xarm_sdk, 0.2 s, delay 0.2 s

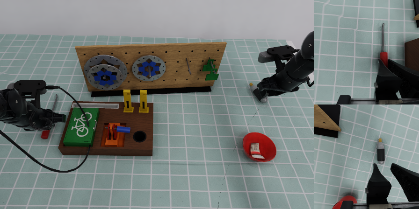R 488 -324 60, 30 4 -95, 24 -97 3, 42. L 391 331 17, 44 2 -90, 5 -100 0, 18. Camera 34 32 551, 63 -2 -78, 0 -100 3
right.set_servo_cartesian([487.8, -324.5, 60.5, 177.9, -17.5, 14.3])
right.set_gripper_position(354)
left.set_servo_cartesian([391.0, 330.9, 16.8, 179.9, -26.3, 3.2])
left.set_gripper_position(152)

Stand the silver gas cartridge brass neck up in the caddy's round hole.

right.set_servo_cartesian([506.4, -324.1, 47.2, 179.8, -19.1, 17.2])
right.set_gripper_position(355)
left.set_servo_cartesian([391.1, 331.1, 17.0, 179.8, -26.3, 3.2])
left.set_gripper_position(0)
